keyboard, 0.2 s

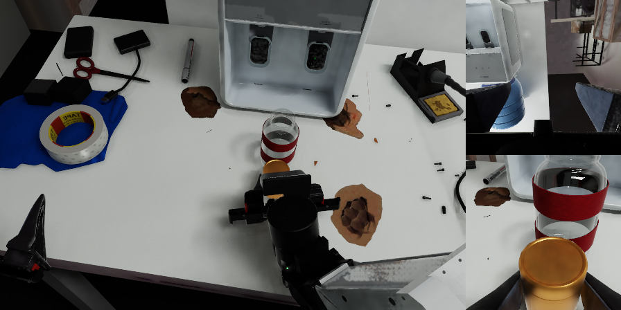R 72 579 353, -10 33 94, 99 -1 11, 44. L -269 411 228, 21 0 98, -97 -6 21, 88. Camera 611, 0 82 57, 100 0 0

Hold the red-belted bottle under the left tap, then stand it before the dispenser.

R> z39
